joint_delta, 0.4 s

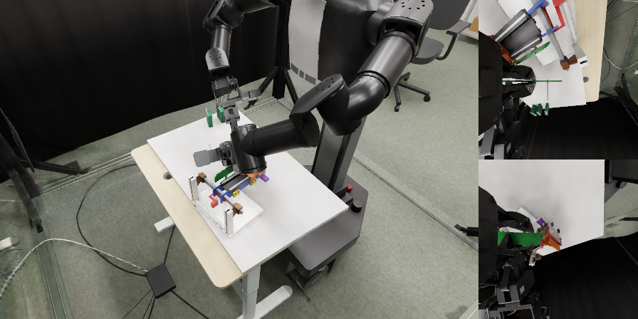R joints -27 -63 66 -114 40 -18 21, 307 -62 173, 19 73 -66, 36 58 74, 36. L joints -82 20 -119 -74 147 34 4, 372 -85 154, -14 -65 -75, -19 -73 66, 3. Camera 788 645 964, -40 -59 -70, -83 56 0

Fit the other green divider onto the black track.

R501500500499501501500513 L500498500504506505500497
